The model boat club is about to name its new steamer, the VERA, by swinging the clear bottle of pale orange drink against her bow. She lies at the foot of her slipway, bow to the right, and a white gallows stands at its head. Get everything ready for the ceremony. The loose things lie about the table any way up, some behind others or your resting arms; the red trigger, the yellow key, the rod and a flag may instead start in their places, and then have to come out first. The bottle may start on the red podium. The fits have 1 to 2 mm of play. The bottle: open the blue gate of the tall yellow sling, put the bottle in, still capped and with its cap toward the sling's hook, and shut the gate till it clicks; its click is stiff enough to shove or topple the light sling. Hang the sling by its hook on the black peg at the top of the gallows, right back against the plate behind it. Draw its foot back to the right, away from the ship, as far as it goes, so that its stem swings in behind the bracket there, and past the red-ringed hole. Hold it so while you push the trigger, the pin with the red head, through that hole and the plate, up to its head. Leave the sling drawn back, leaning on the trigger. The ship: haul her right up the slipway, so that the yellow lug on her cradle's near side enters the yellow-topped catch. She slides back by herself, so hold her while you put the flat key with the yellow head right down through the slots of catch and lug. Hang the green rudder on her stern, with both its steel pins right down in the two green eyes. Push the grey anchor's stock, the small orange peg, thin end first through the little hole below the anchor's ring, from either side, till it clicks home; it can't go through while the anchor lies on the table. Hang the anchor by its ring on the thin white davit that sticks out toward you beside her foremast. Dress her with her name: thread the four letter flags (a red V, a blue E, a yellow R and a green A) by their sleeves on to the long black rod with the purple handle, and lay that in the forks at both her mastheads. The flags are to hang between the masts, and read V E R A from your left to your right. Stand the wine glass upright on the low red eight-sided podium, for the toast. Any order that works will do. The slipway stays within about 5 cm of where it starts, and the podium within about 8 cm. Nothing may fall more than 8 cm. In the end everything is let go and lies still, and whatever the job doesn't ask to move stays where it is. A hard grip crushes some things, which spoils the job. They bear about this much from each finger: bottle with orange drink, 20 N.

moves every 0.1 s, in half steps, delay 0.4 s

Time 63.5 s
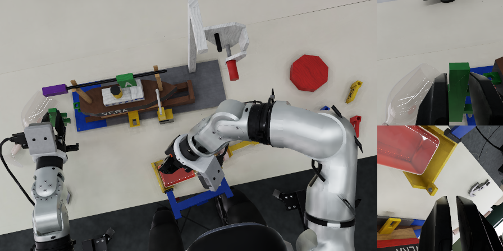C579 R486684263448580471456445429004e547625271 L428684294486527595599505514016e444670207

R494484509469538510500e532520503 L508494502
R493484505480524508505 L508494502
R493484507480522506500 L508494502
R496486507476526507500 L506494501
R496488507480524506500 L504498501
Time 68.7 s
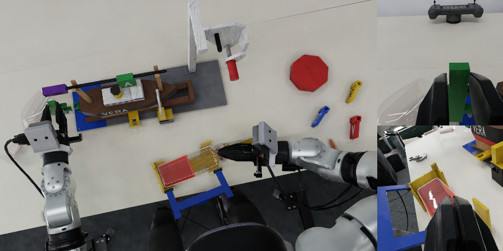C579 R516686271402518504510535593000e586644255 L427682298481514597598498519016e447675209

R539518441453508511500e519510465
R533516437457506512500
R519506455472504508500
R515508458479504504500
R514510454483504503500
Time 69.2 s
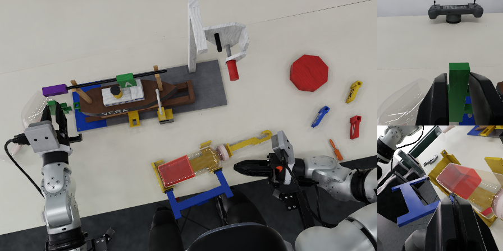C579 R525690263401513507514566574000e589645250 L427682298481514597598498519016e447675209

R512512451485504503500
R509508457487502501500
R506506460489500502500
R506504462489500502500
R507506465489500502500
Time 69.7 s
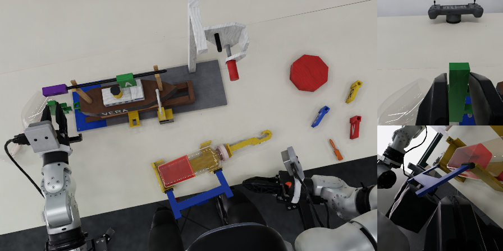C579 R529692256401510511514578561000e591647246 L427682298481514597598498519016e447675209

R505504464489500502500
R505504464489500502500
R505504466489498502500
R502502472491498502500
R501502476492496500500e505502487
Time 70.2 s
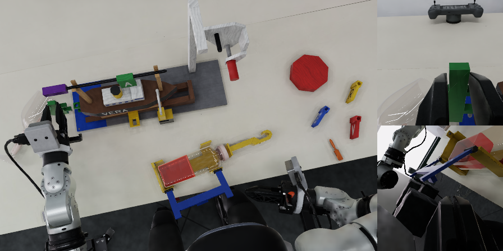C579 R530693251401509514515581557000e591649244 L427682298481514597598498519016e447675209

R502502478494498501500e505500487
R500500482494496499500
R499500484
R502500482494496499500
R501502484
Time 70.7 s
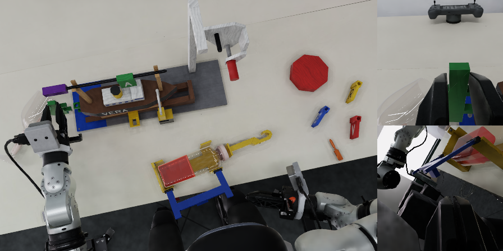C579 R531694249401508515515582555000e592650243 L427682298481514597598498519016e447675209

R502502488
R501500494
hold
hold
hold
